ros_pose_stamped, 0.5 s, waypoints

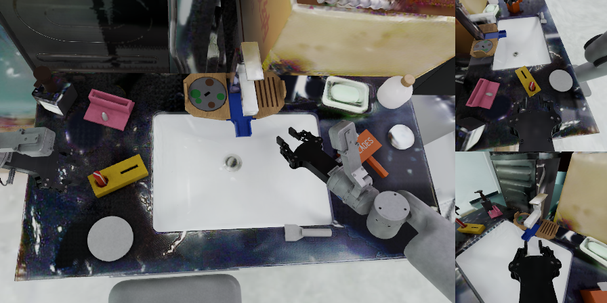R 455 -254 279, 77 53 -37, 57 -82 1, 30. L 401 203 247, -5 -70 -71, -100 7 0, 35. Camera 161 -5 1012, 34 -14 -93, -7 -99 13
right_pose: {position: {x: 0.4554, y: -0.2545, z: 0.2787}, orientation: {x: -0.790, y: -0.247, z: -0.536, w: 0.165}}
right_gripper: {position: 0.0300}
left_pose: {position: {x: 0.4006, y: 0.2033, z: 0.2468}, orientation: {x: 0.629, y: -0.678, z: 0.261, w: 0.278}}
left_gripper: {position: 0.0350}

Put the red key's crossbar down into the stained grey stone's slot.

right_pose: {position: {x: 0.4548, y: -0.2544, z: 0.2777}, orientation: {x: -0.791, y: -0.247, z: -0.535, w: 0.166}}
right_gripper: {position: 0.0296}
left_pose: {position: {x: 0.3986, y: 0.1578, z: 0.2202}, orientation: {x: 0.636, y: -0.637, z: 0.310, w: 0.305}}
left_gripper: {position: 0.0341}
